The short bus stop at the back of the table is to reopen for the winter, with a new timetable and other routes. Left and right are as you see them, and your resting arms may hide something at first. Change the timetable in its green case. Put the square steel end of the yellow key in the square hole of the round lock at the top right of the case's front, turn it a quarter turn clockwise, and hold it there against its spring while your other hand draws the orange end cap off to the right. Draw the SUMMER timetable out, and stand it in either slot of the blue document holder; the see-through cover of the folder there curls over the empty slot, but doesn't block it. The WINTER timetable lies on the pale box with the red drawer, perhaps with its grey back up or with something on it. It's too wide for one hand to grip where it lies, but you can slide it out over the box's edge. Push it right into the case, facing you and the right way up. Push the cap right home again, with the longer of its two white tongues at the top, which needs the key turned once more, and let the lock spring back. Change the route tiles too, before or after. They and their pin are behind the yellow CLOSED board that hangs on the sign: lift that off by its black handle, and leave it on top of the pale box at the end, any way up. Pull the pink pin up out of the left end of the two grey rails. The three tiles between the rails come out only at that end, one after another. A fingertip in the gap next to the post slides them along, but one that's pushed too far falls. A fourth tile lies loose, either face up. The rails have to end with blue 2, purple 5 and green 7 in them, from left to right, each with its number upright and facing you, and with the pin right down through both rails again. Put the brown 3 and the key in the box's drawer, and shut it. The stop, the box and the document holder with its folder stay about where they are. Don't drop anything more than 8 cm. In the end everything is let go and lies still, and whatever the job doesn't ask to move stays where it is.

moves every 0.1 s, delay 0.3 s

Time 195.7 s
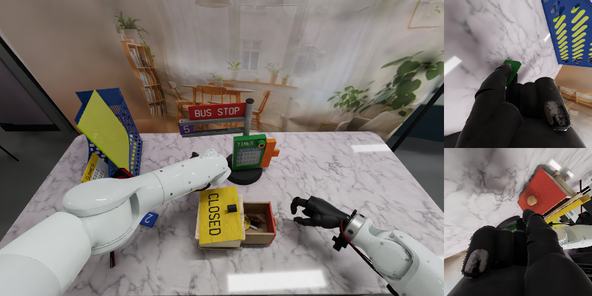C548 R556655316405532495502491400005e608594215 L464671364461590481470507595008e442589287

R474512496 L501499500500500501512
R477504498 L501498500500500501508
R479499501 L502492501
R477499501 L503486503
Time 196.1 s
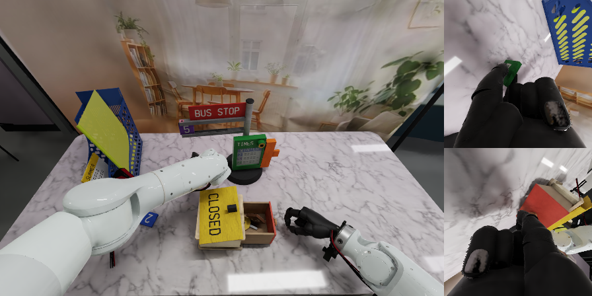C548 R550664312403525495500482402000e604599215 L464671364461590481470507595017e442589287

R473499500 L504479505502501498500
R470499500 L504475505502501496500
R469499500 L499481504504500490500
R469499500 L495489503505499485500
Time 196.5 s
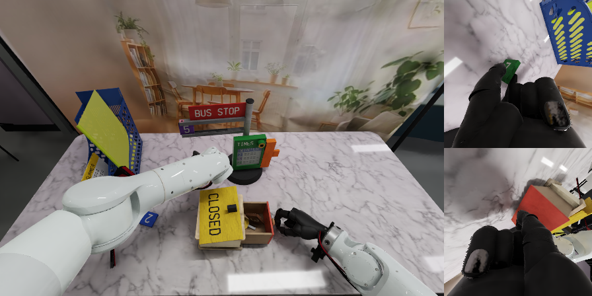C548 R542665312403525496500483402000e601602214 L465668363461590480470508595021e441588287

R469499499500500501500 L489495500505499482500
R469499499 L488496498505499481500
R475499499 L488496497505499481500
R480499500 L488497498505499482500
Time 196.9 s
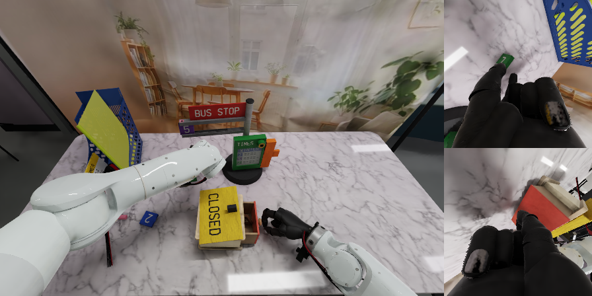C548 R531665312403525496500483402000e597605214 L466662364476596486472507596021e429587286

R486499500 L488497498505499482500
R488499500 L488497497505500482500
R493499500 L488499497505500482500
R496499500 L488500497505499482500
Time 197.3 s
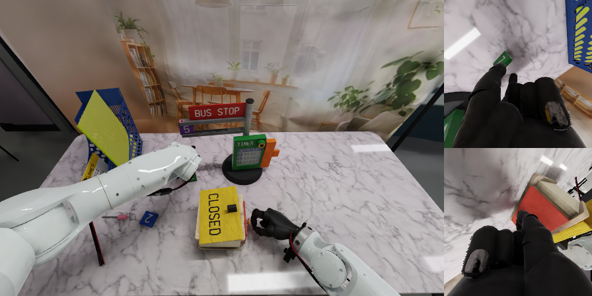C548 R522665312403525496500483402000e594608214 L463660364503600493473507596021e413589279

R498499500 L488502497505499482500
R498499500 L489503497504499482500
L490505496504499482500
L490506497505499482500
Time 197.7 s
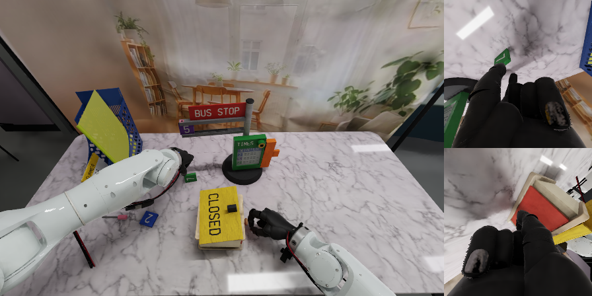C548 R520665311403524496500483402000e593609214 L460659363529596501476506597021e402592269

L490509497504499482500
L489511497504499482500
L490511498504499482500
L491513497503499482500
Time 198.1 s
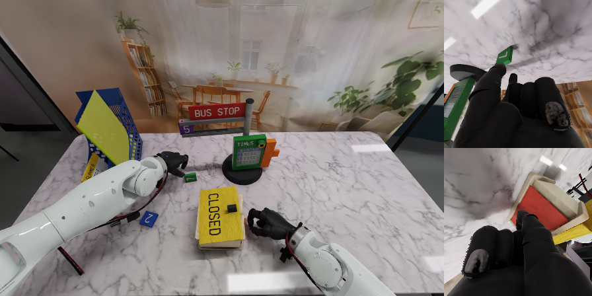C548 R520665311403524496500483402000e593609214 L458660363554584508478505597021e397595260

L492513498503499483500
L494513498503499486500
L495511499502499489500
L497509499502499489500
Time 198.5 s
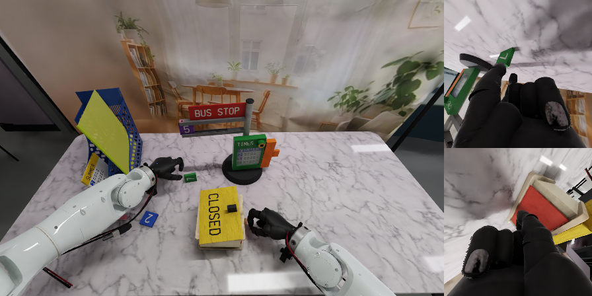C548 R520665311403524496500483402000e593609214 L455663362574566513479505598021e397599255

L497508500503499488500
L497508500502499491500
L497507500501499494500
L498504500501500495500
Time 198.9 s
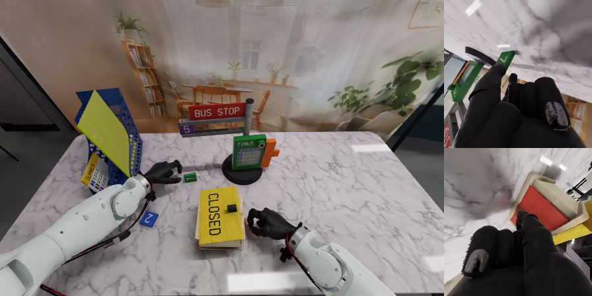C548 R520665311403524496500483402000e593609214 L454666361585550516480504598021e400602254

L498503500
hold
hold
hold
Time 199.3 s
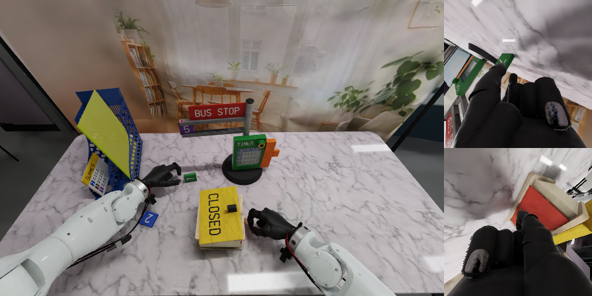C548 R520665311403524496500483402000e593609214 L453668361589542517480504598021e403605255

hold
R506500500 L505500503
R512499500 L511501504
R525495500500500500514 L519505506500501500500
R535492500500501500508 L524509506500502500500
R536485501500501499519 L520508504
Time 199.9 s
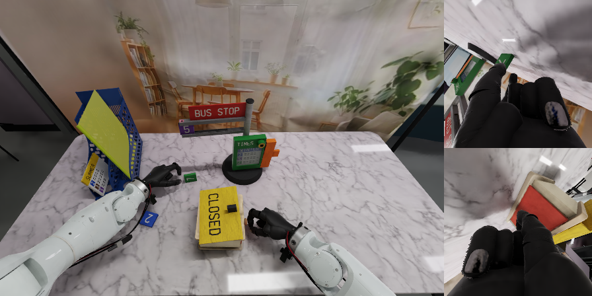C548 R520665311403524496500483402000e593609214 L454669361589542517480504598021e404605255

R533480500500500499515 L513507502
R530478500500500499508 L507506501
R519488500 L505505500
R515490499500500499515 L503502499
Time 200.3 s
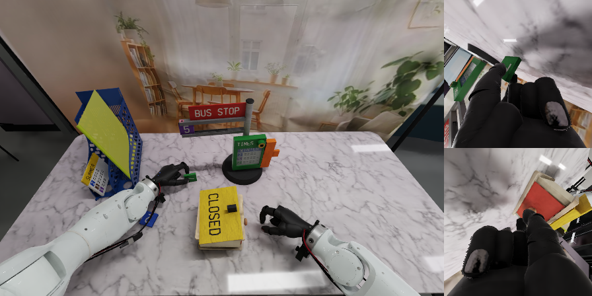C548 R532660312403523496500483402014e599603213 L461671364590542516481504598021e410607259

R516490499500500500515
R518489501500500500509
R514492500
R512493500
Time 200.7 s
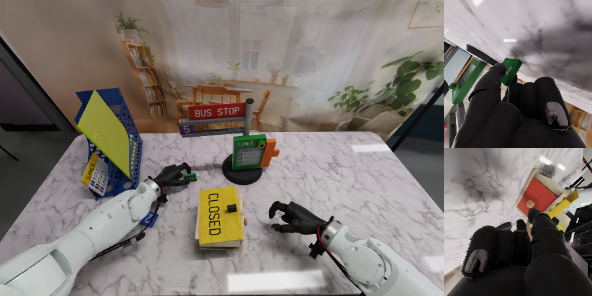C548 R539653312403523496500483402027e604598212 L463672364590542516481504598021e412607260

R510494499
R507497499
R506498500500500499506 L500501500500500500476
R507497500500500499506 L500500500500500500476
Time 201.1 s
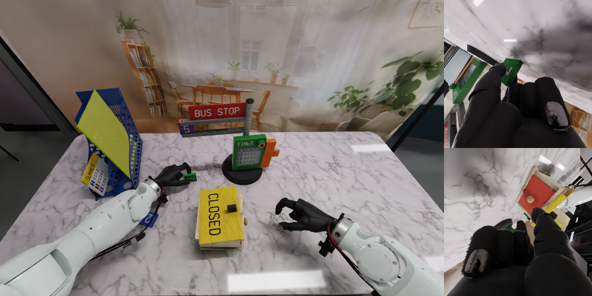C548 R544650312403523495500483402032e607595212 L463672364590542516481504598021e412607260

R508495500 L500500500500500500495
R508495500
R506497500
R504499500
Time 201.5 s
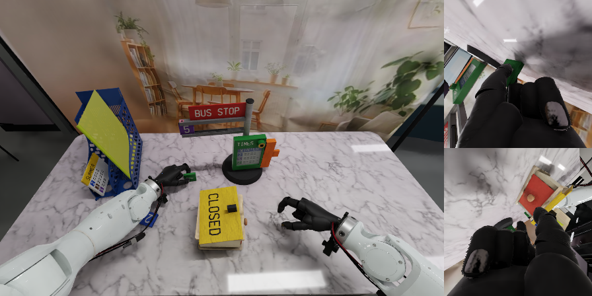C548 R546648312403524495500483402036e608593211 L463672364590542516481504598007e412607260

R502500500
R502500500
R502500500
hold
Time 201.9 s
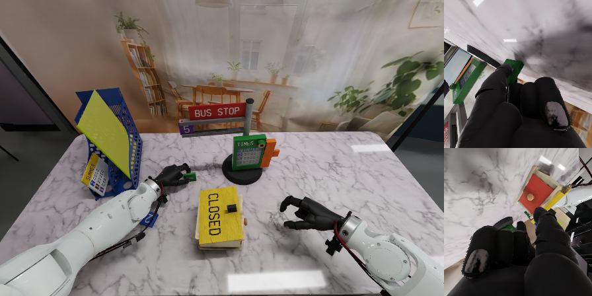C548 R547647312403524495500483402036e609592211 L463672364590542516481504598007e412607260

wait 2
L500494500
L500487500
L499484500499500505497
L498484500498499511497
L500488500497499515497
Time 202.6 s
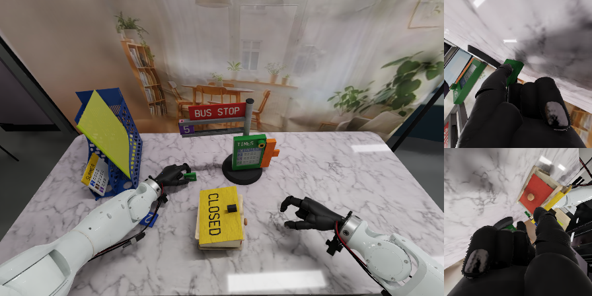C548 R547647312403524495500483402037e609592211 L463671364589542515482504598007e410606259

L502493500497500517497
L503496500496500518497
L503495501497500518497
L503495501497500517497
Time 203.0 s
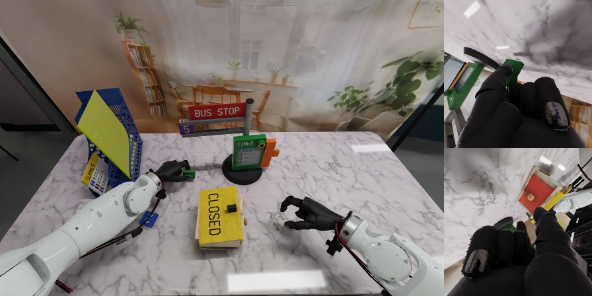C548 R547647312403524495500483402037e609592211 L463668364581558514479505598007e404604257

L503495501496500517497
L503495502496500518497
L503494503497500518497
L505495502497500518497
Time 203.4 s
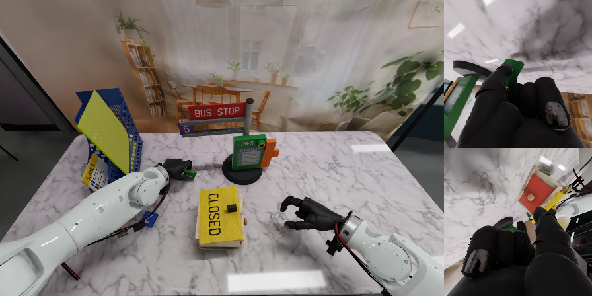C548 R547647312403524495500483402037e609592211 L463668363562577510477507597007e402600260

L505495502497500517497
L506495502497500517497
L505496503496500518497
L506496503496500518497
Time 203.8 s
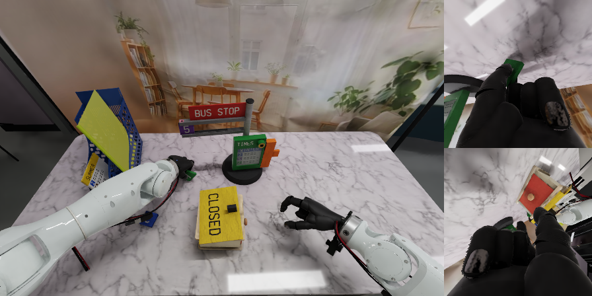C548 R547647312403524495500483402037e609592211 L462668363539592504474507596007e404597266

L504496503497500518497
L504496503497500518497
L504497503496500518497
L505497503496500518497
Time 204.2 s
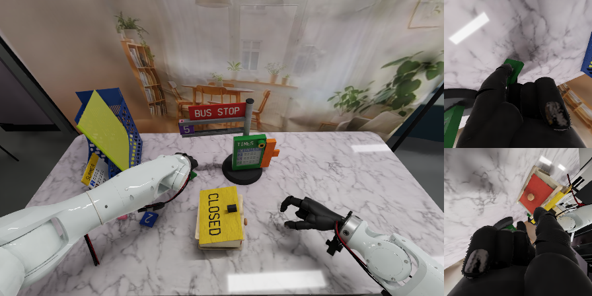C548 R547647312403524495500483402037e609592211 L463667363514599498472506596007e411594275

L504497503496500518497
L504497503497500518497
L504497503497500518497
L504500502497500514497
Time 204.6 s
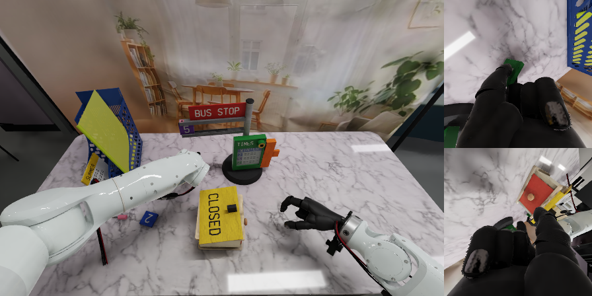C548 R547647312403524495500483402037e609592211 L463667363488599491469505595007e422590282

L504502502498500510497
L501506501499500506497
L502508501
L501508500
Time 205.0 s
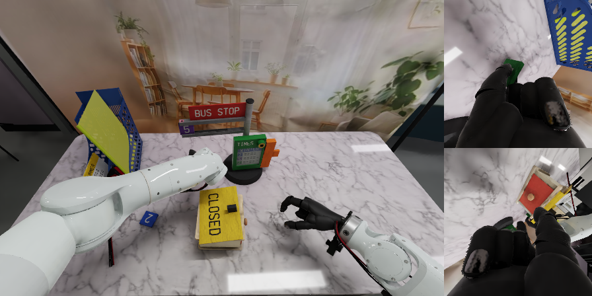C548 R547647312403524495500483402037e609592211 L464667364467593486468503595007e435588287

L500507499
L500507499
L501508500
L501508499
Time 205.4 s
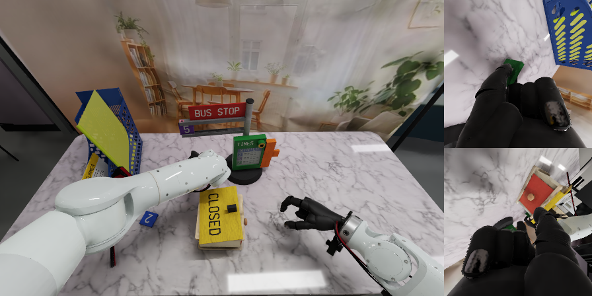C548 R547647312403524495500483402037e609592211 L464669364464592486468502595007e439589287

L501505499
L501502499
hold
hold
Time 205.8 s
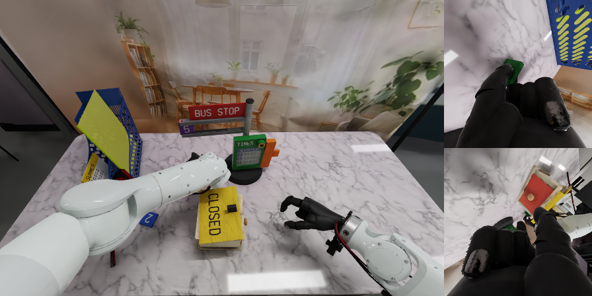C548 R547647312403524495500483402037e609592211 L464672364464592486468502595007e441590286

hold
hold
L501501500500500500509
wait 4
L499500500500500500514
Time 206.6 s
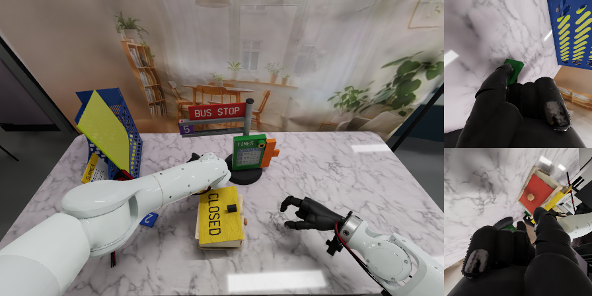C548 R547647312403524495500483402037e609592211 L464672364464592486468502595007e441590286

hold
L500500500500500500496
L500500500500500500494
hold
L500500501500500500505
